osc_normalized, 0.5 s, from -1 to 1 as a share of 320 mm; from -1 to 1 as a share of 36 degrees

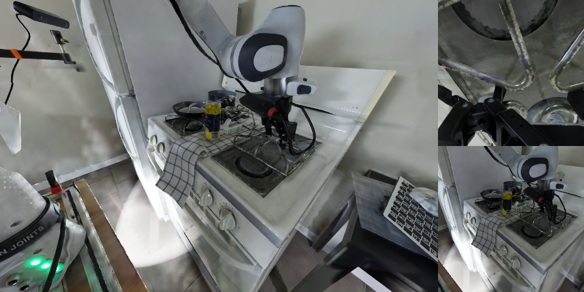R 604 -300 42, 18 -12 -98, 55 84 0, 73. Camera 136 -408 282, 67 52 -53, 63 -78 4

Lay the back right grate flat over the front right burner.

[-0.292, 0.057, -0.030, -0.009, -0.010, -0.021, 0.23]
